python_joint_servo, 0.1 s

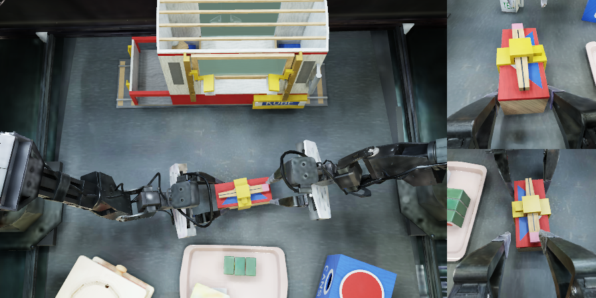R joints -6 -9 56 -49 -14 42, -1 -86 100, -10 78 -62, 99 10 -2, 31. L joints -7 19 51 -19 -48 9, 0 19 39, 12 -90 -41, -99 -12 -2, 52. Camera -147 20 976, 26 -1 -96, -2 -100 0
right.servo_j([-0.113, -0.157, 0.976, -0.850, -0.236, 0.731])
right.gripper.move(0.031)
left.servo_j([-0.117, 0.333, 0.886, -0.335, -0.840, 0.157])
left.gripper.move(0.052)

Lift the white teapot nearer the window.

right.servo_j([-0.073, -0.332, 1.054, -0.931, -0.065, 0.777])
right.gripper.move(0.032)
left.servo_j([-0.194, 0.266, 0.828, -0.680, -0.789, 0.325])
left.gripper.move(0.010)
